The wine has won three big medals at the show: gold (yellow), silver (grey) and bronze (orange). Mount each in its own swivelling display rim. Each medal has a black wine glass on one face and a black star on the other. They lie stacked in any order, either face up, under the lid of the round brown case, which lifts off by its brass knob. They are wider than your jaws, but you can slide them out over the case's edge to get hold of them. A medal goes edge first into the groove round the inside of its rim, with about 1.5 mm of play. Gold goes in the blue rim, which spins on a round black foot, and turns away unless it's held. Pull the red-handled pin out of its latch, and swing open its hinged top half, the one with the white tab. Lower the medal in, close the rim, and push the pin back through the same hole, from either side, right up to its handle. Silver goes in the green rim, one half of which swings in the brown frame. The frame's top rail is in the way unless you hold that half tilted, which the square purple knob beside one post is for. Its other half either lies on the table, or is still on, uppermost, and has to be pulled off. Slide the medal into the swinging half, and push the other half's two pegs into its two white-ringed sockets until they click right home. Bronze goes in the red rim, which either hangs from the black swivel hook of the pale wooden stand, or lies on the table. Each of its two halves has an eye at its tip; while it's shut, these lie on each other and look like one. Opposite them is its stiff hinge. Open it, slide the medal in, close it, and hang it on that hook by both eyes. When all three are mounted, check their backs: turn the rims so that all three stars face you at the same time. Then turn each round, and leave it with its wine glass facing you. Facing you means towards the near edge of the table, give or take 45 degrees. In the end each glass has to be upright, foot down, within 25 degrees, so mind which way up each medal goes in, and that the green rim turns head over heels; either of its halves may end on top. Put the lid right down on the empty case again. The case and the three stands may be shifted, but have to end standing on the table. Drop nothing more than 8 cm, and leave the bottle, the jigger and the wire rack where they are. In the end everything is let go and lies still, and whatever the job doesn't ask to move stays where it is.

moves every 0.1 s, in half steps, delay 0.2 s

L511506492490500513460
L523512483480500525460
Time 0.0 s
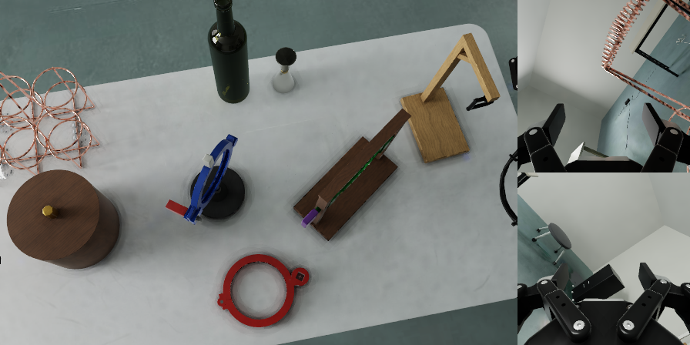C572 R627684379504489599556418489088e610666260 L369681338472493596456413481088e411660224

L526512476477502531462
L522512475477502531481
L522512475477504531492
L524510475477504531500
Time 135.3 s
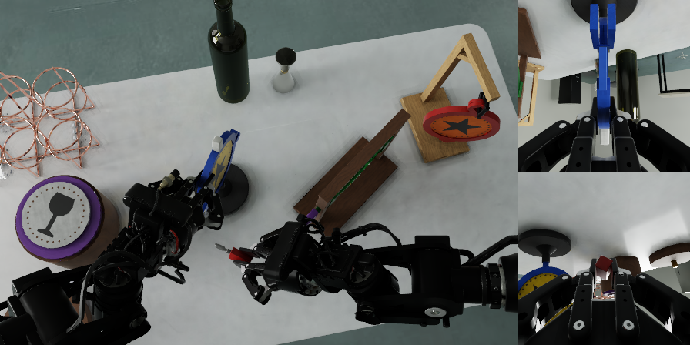C572 R497728285433571522458488410020e599663267 L484709316534558574591500458014e416640239

L495520493502498500500
L495518493
L497520491500500498500
L497514493
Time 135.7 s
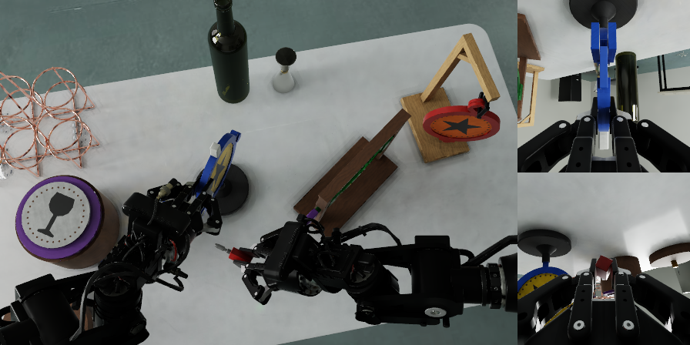C572 R497728285433571522458488410020e599663267 L483711315534556575591500459014e416642239

L497510495
L496504497
L496504497
L496504497
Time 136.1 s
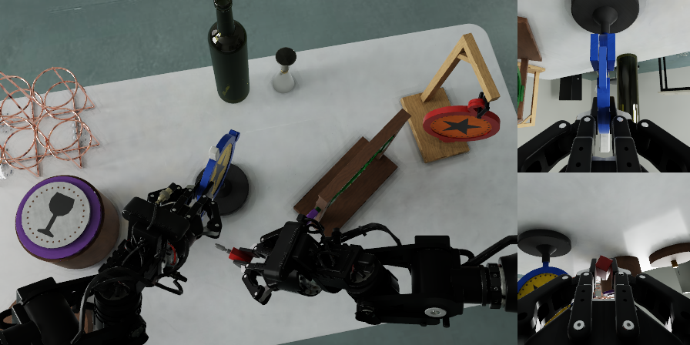C572 R497728285433571522458488410020e599663267 L483713315535555575591499458014e416643238

L496504497
L498504498
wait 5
L500504500504500499490
L498510498509500497490
L498508498507500497490
hold
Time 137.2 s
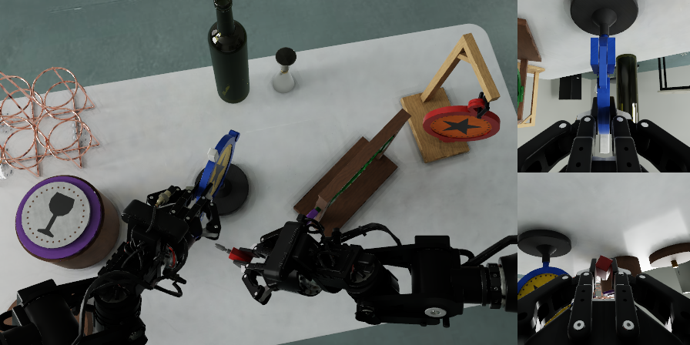C572 R497728285433571522458488410020e599663267 L483714314535554577591500458014e416644238

hold
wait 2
R497494522501498496490
R496492542503496492490
R494488538505498495490
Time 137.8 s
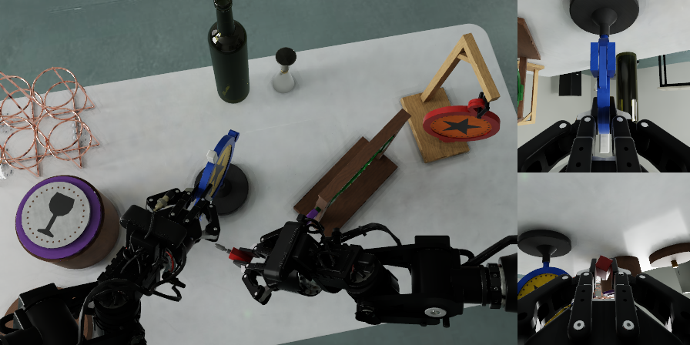C572 R497728286433571521458488410020e598663268 L482714314536552578591500458014e416646237

R494490527503498496490
R494490527503498496490
R495490532505498495490
R494492523
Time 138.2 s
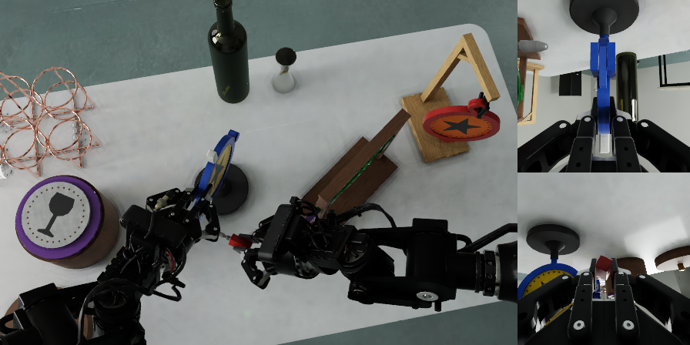C572 R496727292436574522459491409020e596660270 L482714314536552578591500458014e416646237

R496494516
R493496509
R487496506
R483496506
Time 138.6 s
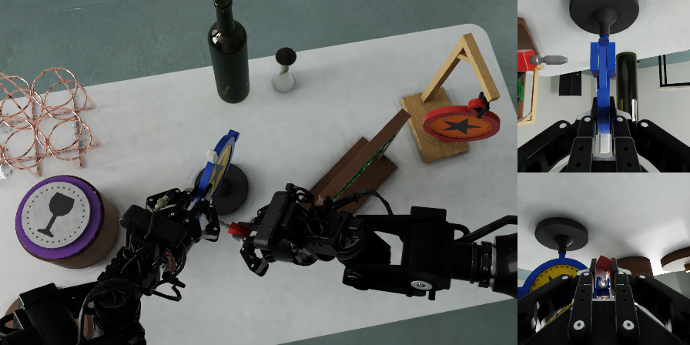C572 R496726297437575522460493409020e594658271 L482714314536552578591500458014e416646237

R483496506
R485498506
R490498502
R494498501
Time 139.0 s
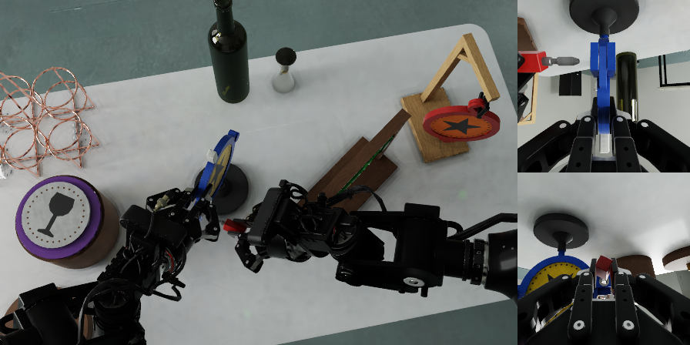C572 R494726298437575522460494409020e592658272 L482714314536552578591500458014e416646237

R496498499
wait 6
R496498501500500498490
R493496505
R489496506
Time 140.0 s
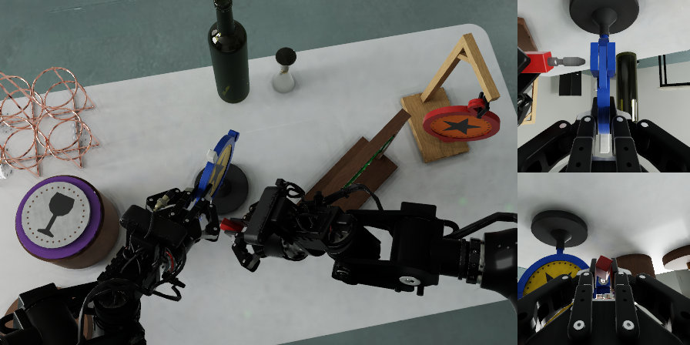C572 R493726298437575522460494409020e590658272 L482714314536552578591500458014e416646237

R487500506
R487500504
R487500504
R487500504
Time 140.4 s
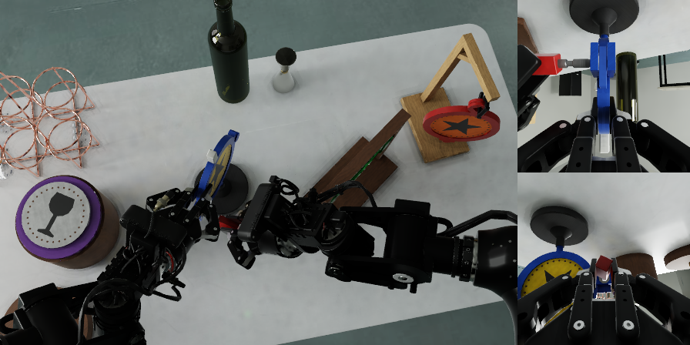C572 R491725299438575523460494409020e588658272 L482714314536552578591500458014e416646237

R489500504
R489500504
R487500504
R487498504
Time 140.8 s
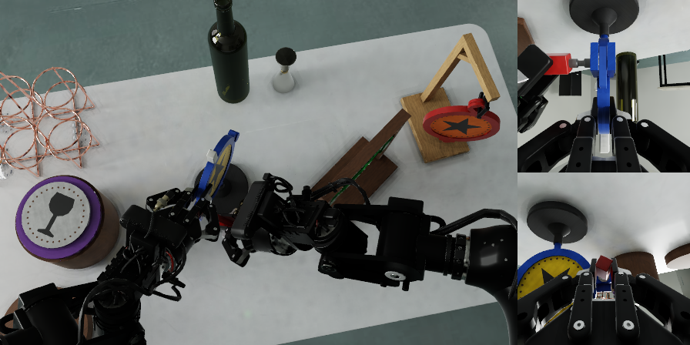C572 R488725300438575522460494409020e586658273 L482714314536552578591500458014e416646237

R487498504
R487500504
R487500504
R485500504
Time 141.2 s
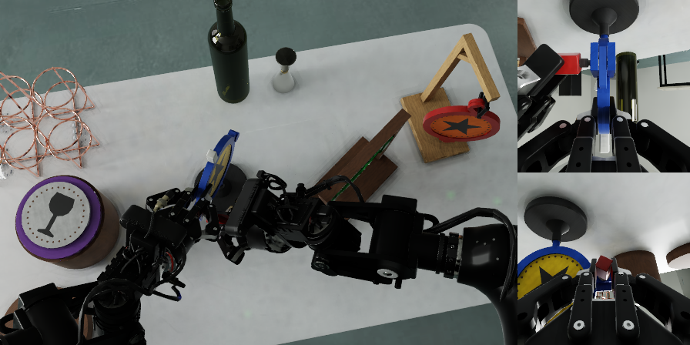C572 R486725301438575522460494409020e584658273 L482714314536552578591500458014e416646237

R485498506
R485498504
R491498503
R496498501 L504502499
